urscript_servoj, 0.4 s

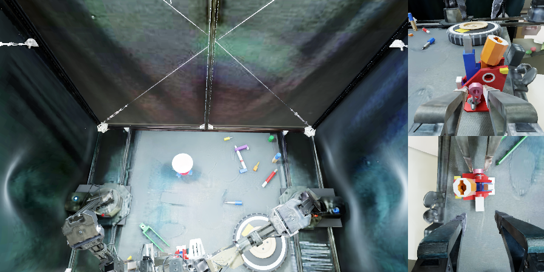R joints 28 32 -29 -14 67 23, -233 62 143, 3 38 -92, 98 14 10, 36. L joints -66 25 42 96 70 -152, -236 144 59, 17 -95 -26, -99 -15 -6, 19. Camera -213 27 1238, 44 -1 -90, 1 -100 2
servoj([0.4810, 0.5670, -0.5108, -0.2409, 1.1704, 0.3954]) # right
rq_move(113) # right
servoj([-1.1591, 0.4362, 0.7292, 1.6787, 1.2274, -2.6534]) # left
rq_move(180) # left

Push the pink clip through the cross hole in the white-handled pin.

rq_move(111) # right
servoj([-1.1556, 0.4491, 0.7243, 1.6803, 1.2330, -2.6422]) # left
rq_move(255) # left
